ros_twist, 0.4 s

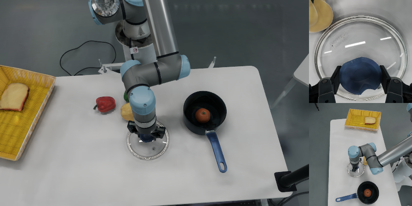R 520 327 34, 0 0 -100, -25 97 0, 63. Camera 826 532 994, -41 -23 -88, -45 89 -2

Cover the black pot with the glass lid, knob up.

twist: {linear: {x: 0.001, y: 0.009, z: 0.101}, angular: {x: 0.00, y: 0.00, z: 0.00}}
gripper: {position: 0.023}
